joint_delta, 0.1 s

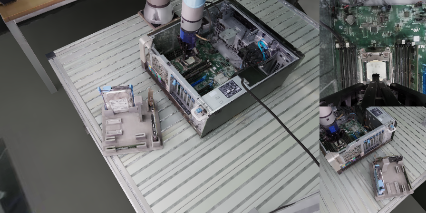R joints 54 -101 142 -133 -91 56, 331 -82 57, 0 0 -100, 100 -4 0, 0. Camera 880 -586 889, -42 28 -86, 56 83 0

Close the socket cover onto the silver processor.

R517472465531422771500
